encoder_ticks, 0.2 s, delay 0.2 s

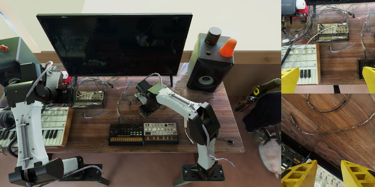R joints 41 114 92 -61 -2 1, 303 -36 80, 6 12 -99, 64 -76 -5, 36. L joints 13 76 98 -84 7 12, 272 355 308, 49 0 -87, -1 -100 0, 94. Camera -109 4 936, 53 0 -85, 0 -100 0
2513,3349,3097,1355,2020,2063,36,2200,2913,3162,1096,2131,2189,94

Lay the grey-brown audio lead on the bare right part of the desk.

2535,3430,3171,1343,2049,2124,35,2200,2913,3162,1096,2131,2189,94
